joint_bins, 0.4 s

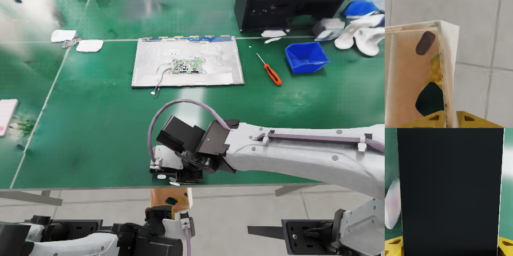R joints 63 109 71 -34 -2 -25, 179 21 33, 11 30 -95, 99 -4 10, 48. L joints -95 107 29 7 -30 -3, 62 65 -67, 48 -33 -81, -87 -14 -47, 4. Camera 28 -9 563, 46 1 -89, 0 -100 -1

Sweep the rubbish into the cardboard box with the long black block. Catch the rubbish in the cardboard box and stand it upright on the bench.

135 118 126 123 126 133 10 128 128 128 128 128 128 0
